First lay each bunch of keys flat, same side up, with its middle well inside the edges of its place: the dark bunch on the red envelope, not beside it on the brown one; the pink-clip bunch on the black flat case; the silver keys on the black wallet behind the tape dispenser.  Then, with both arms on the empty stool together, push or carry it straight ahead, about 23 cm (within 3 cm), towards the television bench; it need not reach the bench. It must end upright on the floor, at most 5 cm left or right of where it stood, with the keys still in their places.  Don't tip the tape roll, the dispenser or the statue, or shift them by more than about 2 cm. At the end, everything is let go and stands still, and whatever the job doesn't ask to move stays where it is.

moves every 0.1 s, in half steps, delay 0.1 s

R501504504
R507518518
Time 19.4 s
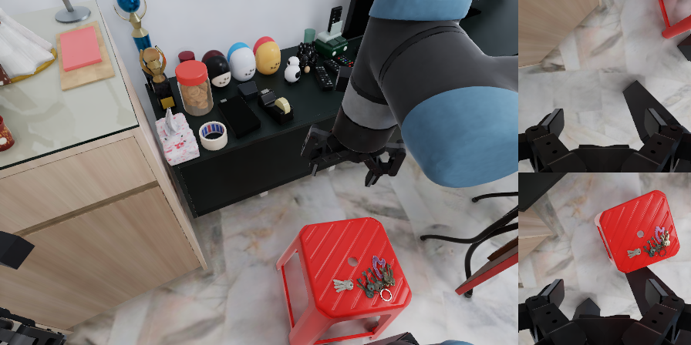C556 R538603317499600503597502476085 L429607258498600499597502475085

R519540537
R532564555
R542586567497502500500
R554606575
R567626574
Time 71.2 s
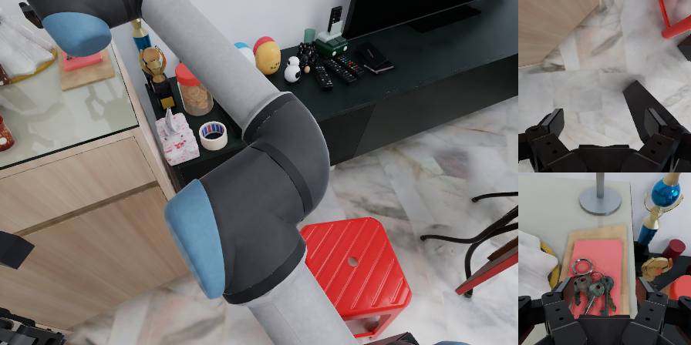C556 R401581410470574560587496548065 L429607258498600499597502475085

R671486569496500477500
R701484566495500473500
R730488557492500470500
R754492544491498468500
R772498523488496468500
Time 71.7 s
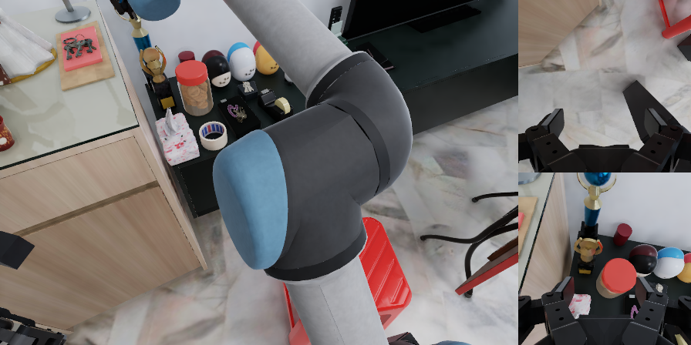C556 R444580424485581557585481549065 L429607258498600499597502475085

R784504500484494469500
R791514472480494467500
R792522442477494470500
R784534412475492471500
R772542386473492475500
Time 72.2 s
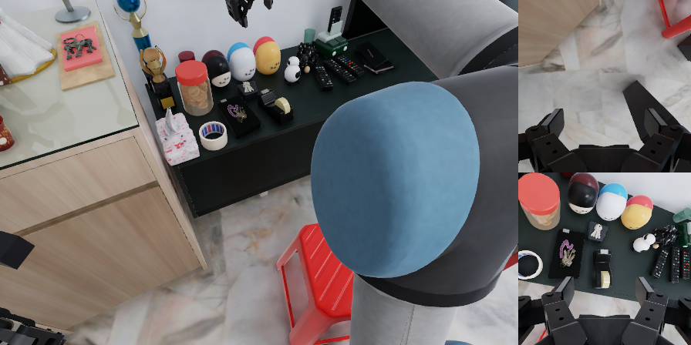C556 R508584420504590544576468557065 L429607258498600499597502475085

R751552361472490480500
R726562343470492484500
R700570328471490488500
R671576319471490491500
R645580316473490494500
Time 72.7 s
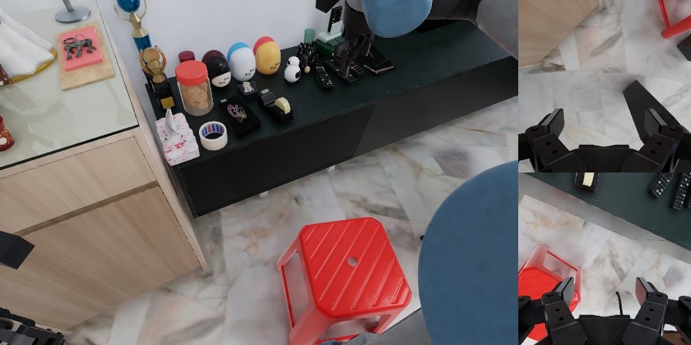C556 R561598387515596524567472569065 L429607258498600499597502475085

R616584319473490497500
R591584331476492500500
R568582343479492503500
R549576362481494503500
R534568380484494503500
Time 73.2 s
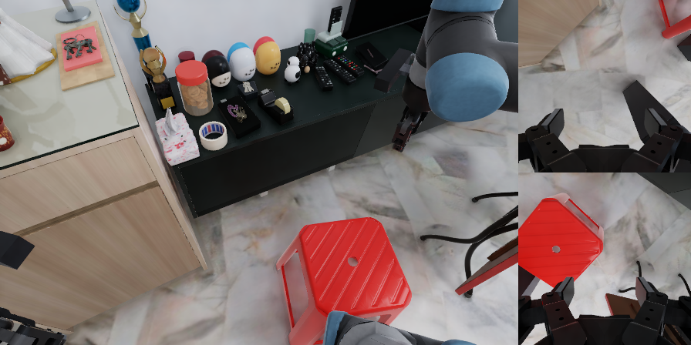C556 R584616348516599506562486578065 L429607258498600499597502475085

R522554407487494503500
R513540430490496504500
R507524457494498502500
R503512479
R500504494
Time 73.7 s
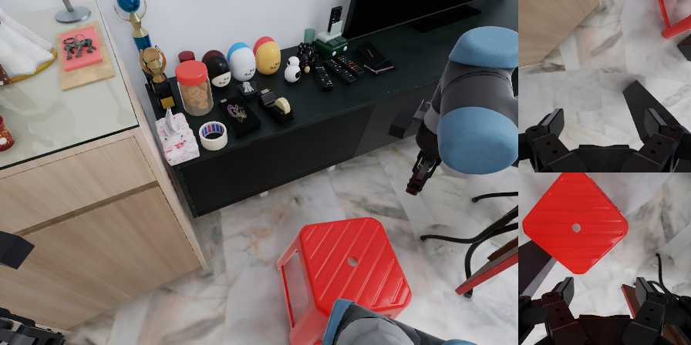C556 R588626331513599498559494580065 L429607258498600499597502475085

hold
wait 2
R508510501
R531538502497504503500
R559580501493508504500
R590624493488514508500
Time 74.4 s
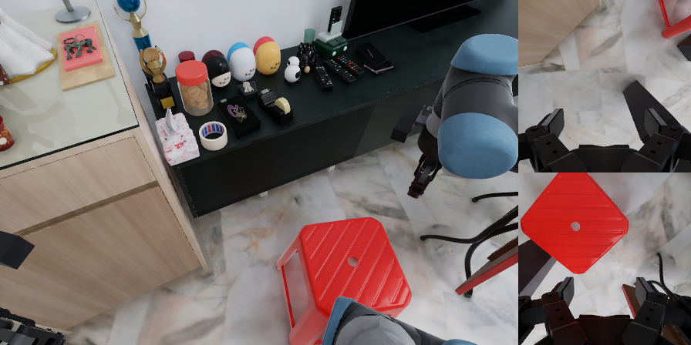C556 R591631331513599497560495580065 L429607258498600499597502475085

R608658475487516509500
R616682447485520513500
R608694417485520513500
R590694390486522517500
R561684370487524519500
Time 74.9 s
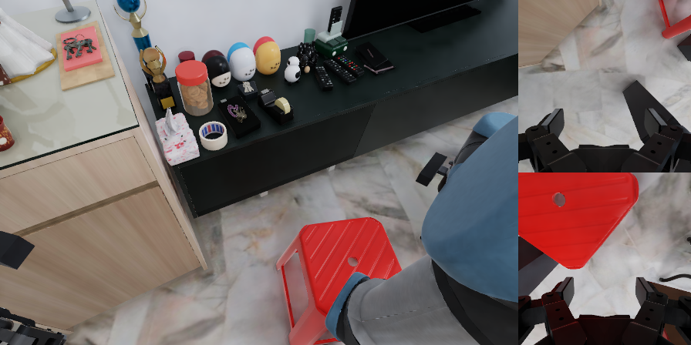C556 R614668321503599485571508570065 L429607258498600499597502475085

R531666359490524522500
R500642360491524521500
R475614371494522521500
R459586389496520520500
R455560412499516517500
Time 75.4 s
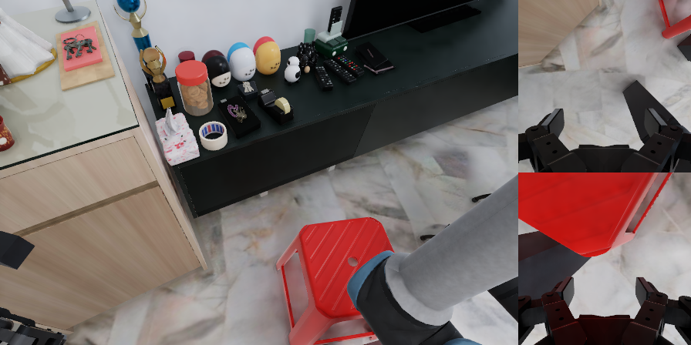C556 R618701291484597479580525555065 L429607258498600499597502475085

R460540439501512513500
R473522465501508507500
R487508485
R496502495
hold
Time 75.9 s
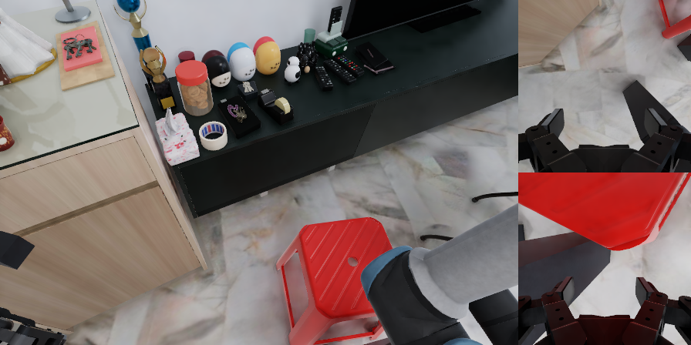C556 R611708280476595481581531549065 L429607258498600499597502475085

hold
hold
L501502504
L506506516502498499500
L515514532
L523522551505496496500
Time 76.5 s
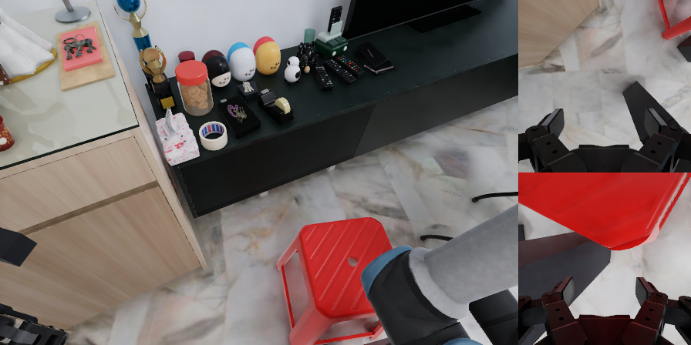C556 R611709280476595481581531549065 L429607259498600500597501476085

L535530568506496495500
L544538581508492493500
L556548592509492492500
L567558601509490492500
L579564606509492489500
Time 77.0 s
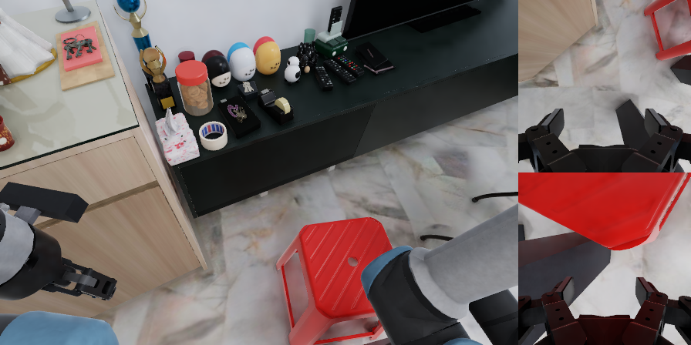C556 R611709280476595481581531549065 L438615276503600506598498481085

L592572608508490488500
L603578606510490484500
L615586602510488484500
L627590594508490482500
L637596585507490481500
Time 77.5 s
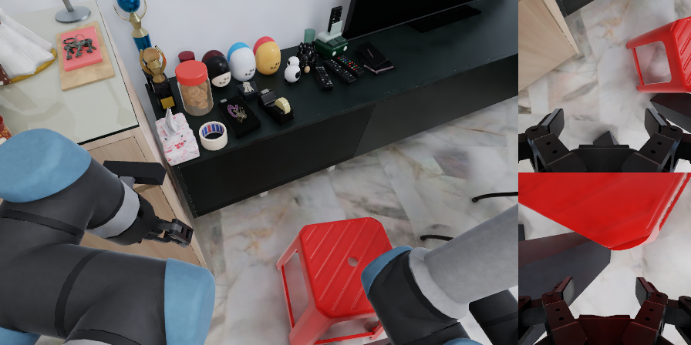C556 R611709280476595481581531549065 L460631301513598514599489488085

L645600572506490479500
L651604557504488478500
L655606540500490476500
L657608525499490474500
L655608508497492476500
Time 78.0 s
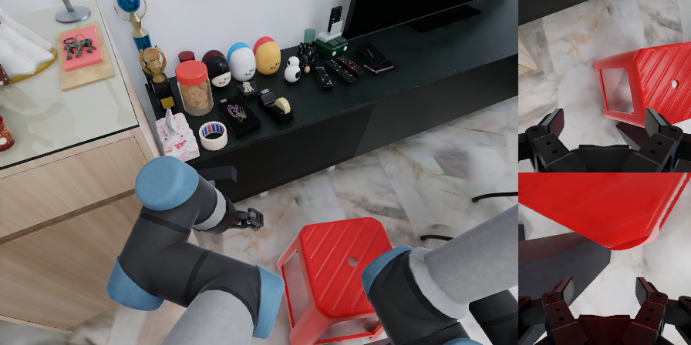C556 R611709280476595481581531549065 L494653316528594520596472496085

L652606492496492474500
L645602475493494474500
L639598459493494474500
L630594445492496475500
L621588435490496477500
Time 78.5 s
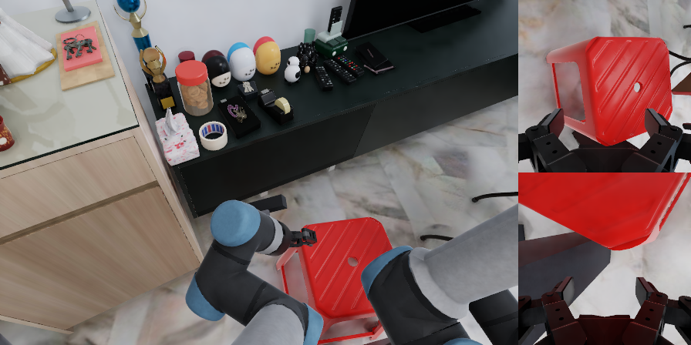C556 R611709280476595481581531549065 L527675312546587520588453502085

L609582427486498478500
L596576419486498478500
L584568414486500481500
L573562413486500481500
L561554415486500483500
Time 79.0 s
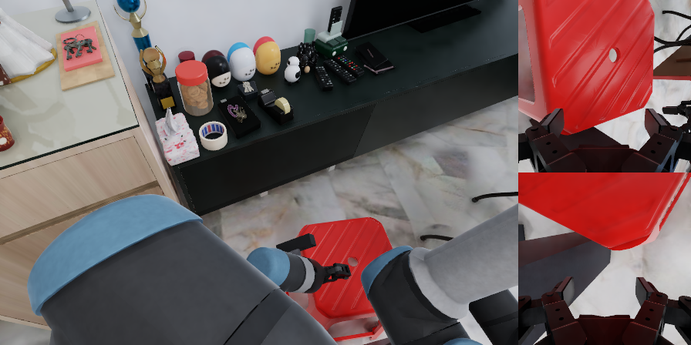C556 R611709280476595481581531549065 L550692296560579513578438508085

L550548417487500485500
L539540423487502488500
L532534430488502489500
L523528441489502491500
L516522449492500494500
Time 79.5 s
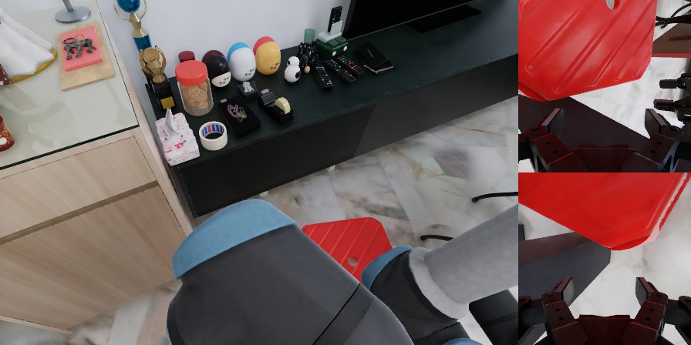C556 R611709280476595481581531549065 L561701279569572505571431514085

L510516462493500495500
L507512475
L502508487
L500504494
L497502497
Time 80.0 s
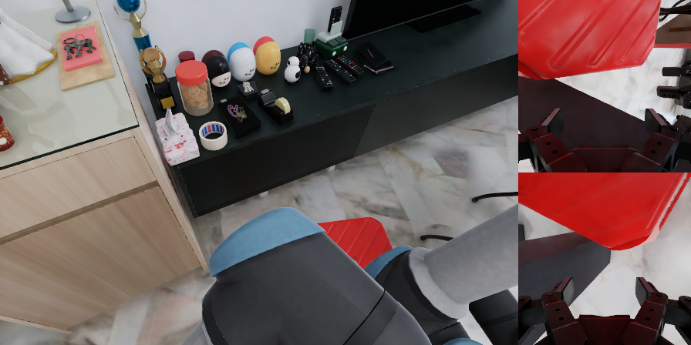C556 R611709280476595481581531549065 L563703273571570503569429517085

L497502497
L497502497
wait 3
R500506500500500500460 L498514501498502501460
R498512501500500500460 L500526503498502501460
R498516501500500500460 L498534504500500500460
R500516503500500500460 L498532504500500500460
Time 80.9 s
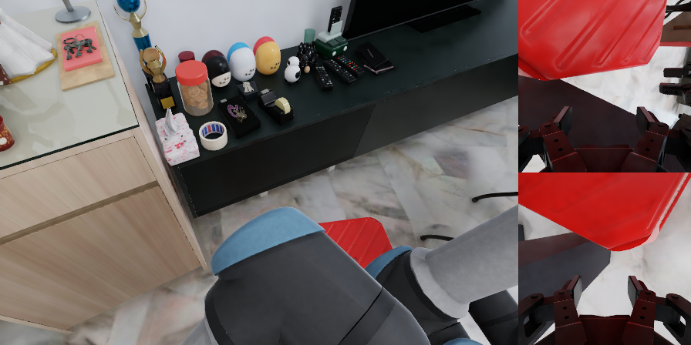C556 R611710280476595481581531549042 L562706273571571502569430517061

R500516503500500500465 L497532505500500500460
R500514503500500500477 L500526506500500500460
R500520503500500500491 L500526506502498499473
R500526503 L501528504502498499487
R500532503 L501534504
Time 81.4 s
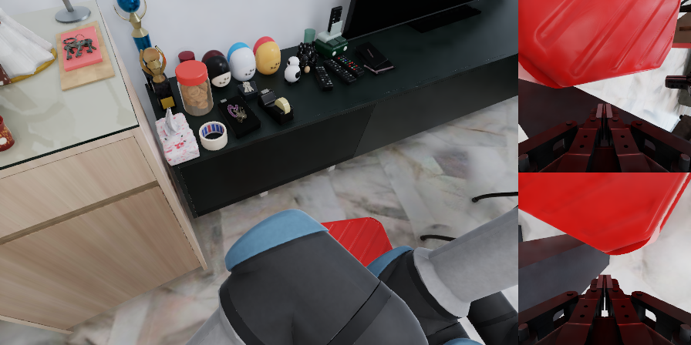C556 R611714280476595481581531549001 L562713273571570502569430517002

R500532503 L501534504
R500532503 L502530506
R495526510 L498524513
R492520518 L493520519
R491510521 L490512522
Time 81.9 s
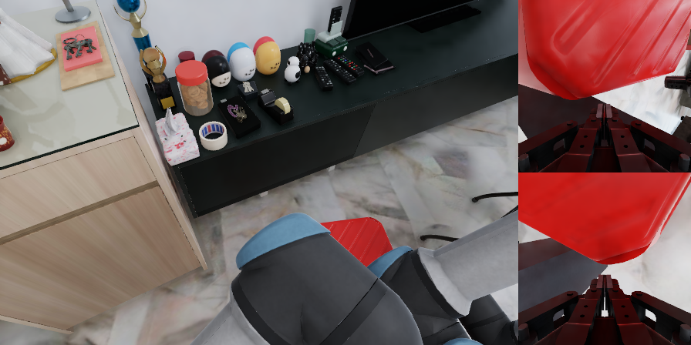C556 R610720281475595481581531549001 L562719274571570502569430517001

R492504518 L491506521
R492500518 L491500521
R490500519 L493500522
R490500525 L490496528
R487500527 L491496532
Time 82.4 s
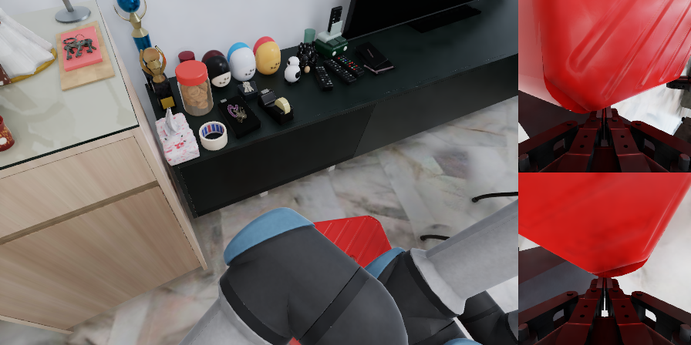C556 R608721285475595481581531549001 L559721278571571502569430517001

R485500532 L488494535
R485498532 L489494536
R485498532 L487492537
R485498532 L489492536
R485500532 L489492536
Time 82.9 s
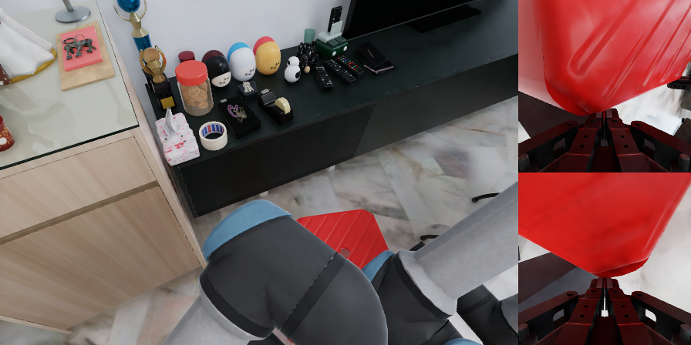C556 R605721292475595481581531549001 L555721284571571502569430517001

R485498532 L489492536
R485498532 L489492536
R485498532 L489492536
R486500533 L487492537
R485498532 L487492537
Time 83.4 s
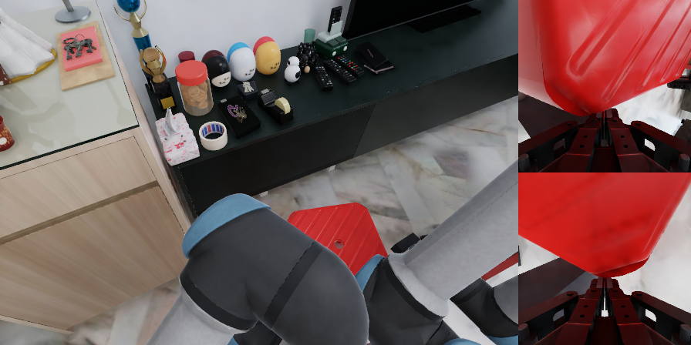C556 R601722298475595481581531549001 L552721291571571502569430517001

R485498532 L487492537
R487498530 L489492536
R486498533 L487492537
R485498532 L487490537
R485498532 L487490537
